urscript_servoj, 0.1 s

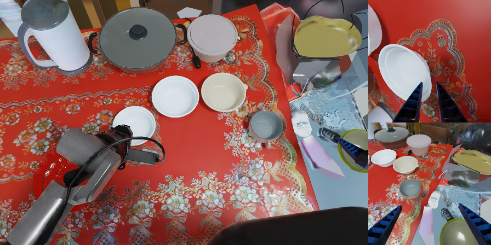R joints 18 -37 -43 -117 97 -70 48, 337 -411 234, 73 31 -61, 40 -92 2, 101. L joints -29 38 -32 -98 -145 -70 -18, 442 186 56, 39 -15 -91, -85 34 -41, 23. Camera 141 47 884, 39 -5 -92, -13 -99 0
servoj([0.3080, -0.6502, -0.7520, -2.0501, 1.6987, -1.2271, 0.8441]) # right
rq_move(0) # right
servoj([-0.5039, 0.6713, -0.5526, -1.7109, -2.5256, -1.2228, -0.3160]) # left
rq_move(196) # left

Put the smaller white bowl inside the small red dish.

servoj([-0.5157, 0.6434, -0.5708, -1.6377, -2.5368, -1.1772, -0.2946]) # left
rq_move(193) # left
